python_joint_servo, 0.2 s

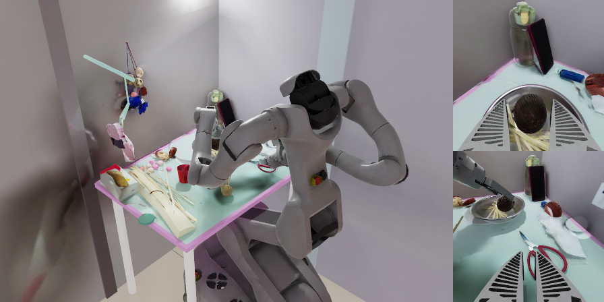R joints -136 5 -24 -155 -13 -37 -19, 319 -175 65, 78 -14 -61, -18 -98 0, 22. L joints 41 11 37 -102 -21 71 -8, 604 -120 76, 50 -52 -69, -72 -69 -1, 86. Camera -841 1019 1248, 63 -53 -56, -65 -76 0
right.servo_j([-2.373, 0.093, -0.418, -2.699, -0.222, -0.639, -0.331])
right.gripper.move(0.022)
left.servo_j([0.723, 0.187, 0.639, -1.776, -0.375, 1.237, -0.131])
left.gripper.move(0.086)

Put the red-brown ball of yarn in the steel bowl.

left.servo_j([0.740, 0.185, 0.616, -1.916, -0.404, 1.361, -0.125])
left.gripper.move(0.096)
